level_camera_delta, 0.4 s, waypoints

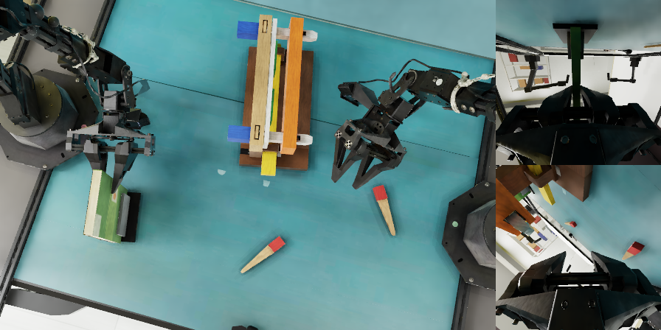R 181 875 184, -52 51 -68, 73 68 -4, 57. L -254 866 167, -6 26 -96, 100 0 -6, 15. Camera 979, 0 97 23, 100 0 0

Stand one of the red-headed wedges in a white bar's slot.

R547529497515482451501 L500500500500500500485
